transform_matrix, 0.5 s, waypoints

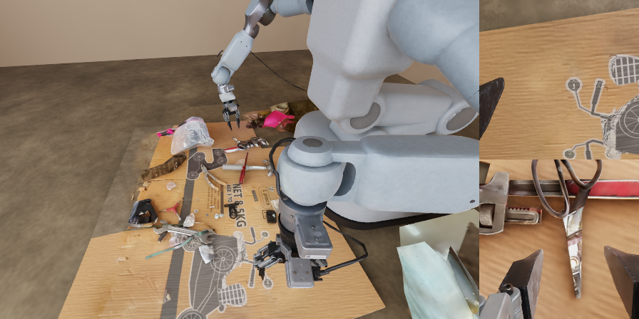R 287 -431 91, -18 39 -90, 95 30 -6, 46. L 323 474 275, 3 15 -99, 98 -18 0, 101. Camera 457 643 796, -14 -74 -66, -98 18 0
right matrix: -0.245 0.953 -0.176 0.287 0.872 0.296 0.390 -0.431 0.424 -0.058 -0.904 0.091; gripper: 0.046
left matrix: 0.173 0.984 0.030 0.323 0.973 -0.176 0.153 0.474 0.155 0.003 -0.988 0.275; gripper: 0.101

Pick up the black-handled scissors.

right matrix: -0.232 0.962 -0.144 0.278 0.865 0.271 0.422 -0.403 0.445 -0.027 -0.895 0.026; gripper: 0.045
left matrix: 0.173 0.984 0.028 0.323 0.972 -0.176 0.156 0.475 0.158 0.000 -0.987 0.275
